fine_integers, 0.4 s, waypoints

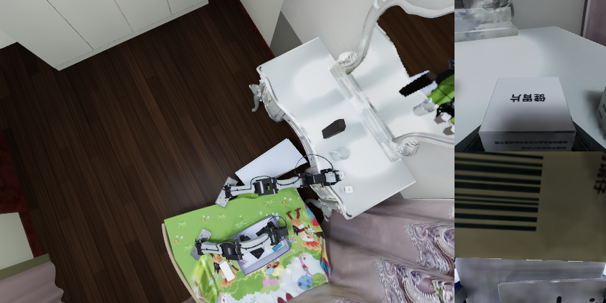R 338 89 59, -3 -2 -100, -41 -91 3, 81. L 568 595 231, 81 58 -10, 58 -81 0, 55. Camera 1 203 1585, -8 16 -98, 89 45 0
33792,8933,5921,30480,-6508,-321,8077,56778,59510,23052,-19728,-6267,-17763,5465

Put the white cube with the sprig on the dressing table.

33471,6504,13824,31014,-6544,324,7790,53418,56858,25713,-19805,-6180,-17756,5490
